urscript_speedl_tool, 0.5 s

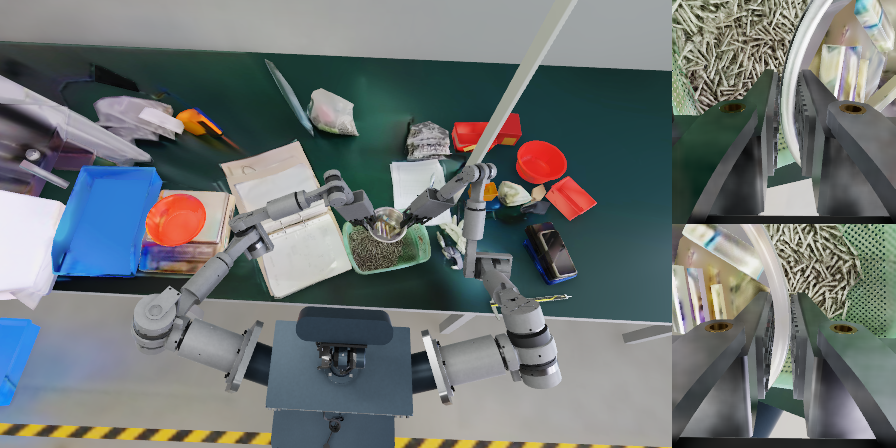R 252 1139 581, -38 92 -1, 92 38 3, 8. L 126 1140 575, 39 92 1, 92 -39 4, 8. Camera 1319, 1 89 45, 100 -1 0

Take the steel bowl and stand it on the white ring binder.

speedl(in_tool([0.000, -0.002, -0.002, 0.01, 0.00, -0.03]), a=5) # right
rq_move(182) # right
speedl(in_tool([0.000, 0.000, 0.000, 0.00, 0.01, 0.02]), a=5) # left
rq_move(255) # left
